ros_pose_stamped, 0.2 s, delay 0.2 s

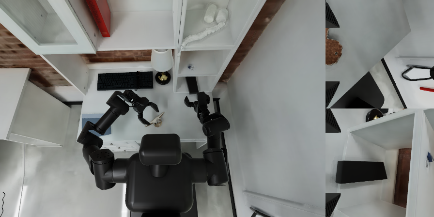R 486 -240 112, 81 11 -58, 15 -99 3, 108. L 333 39 77, -38 -60 -70, -84 54 -1, 96. Camera 1 -21 1154, 35 0 -94, -3 -100 -1
right_pose: {position: {x: 0.4855, y: -0.2401, z: 0.1117}, orientation: {x: -0.886, y: -0.075, z: -0.456, w: 0.024}}
right_gripper: {position: 0.1078}
left_pose: {position: {x: 0.3327, y: 0.0386, z: 0.0767}, orientation: {x: 0.441, y: -0.810, z: 0.189, w: 0.337}}
left_gripper: {position: 0.0963}

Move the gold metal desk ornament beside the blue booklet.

left_pose: {position: {x: 0.3314, y: 0.0281, z: 0.0759}, orientation: {x: 0.414, y: -0.826, z: 0.172, w: 0.341}}
left_gripper: {position: 0.0961}
